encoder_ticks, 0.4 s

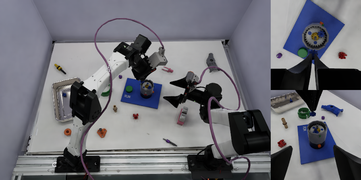R joints 6 83 22 62 -58 -1, 307 -127 158, 44 90 -1, 90 -44 0, 85. L joints -37 122 121 -65 15 31, 368 -5 169, 15 -47 -87, -95 -32 1, 6. Camera -155 47 969, 50 -1 -87, -1 -100 1
2116,2992,2294,2748,1391,2036,85,1624,3434,3429,1314,2224,2397,6

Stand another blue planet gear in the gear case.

2116,2994,2294,2752,1389,2037,86,1612,3439,3408,1349,2226,2405,0
